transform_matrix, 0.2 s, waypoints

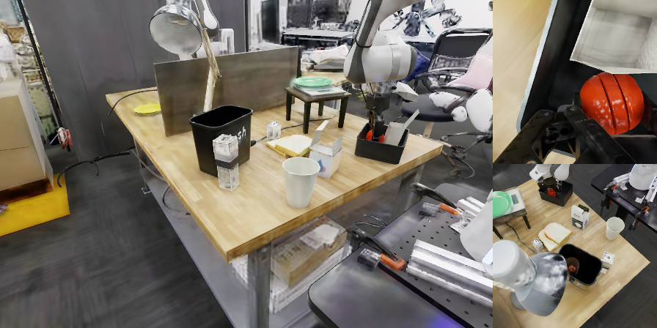R 446 -318 34, -7 -7 -100, -65 76 -1, 57. Camera -19 564 447, 71 -50 -49, -59 -81 -2
matrix: -0.758 -0.648 -0.068 0.446 -0.645 0.761 -0.069 -0.318 0.097 -0.008 -0.995 0.034; gripper: 0.057

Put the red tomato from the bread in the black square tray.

matrix: -0.758 -0.649 -0.069 0.446 -0.646 0.761 -0.059 -0.317 0.091 0.000 -0.996 0.035; gripper: 0.070
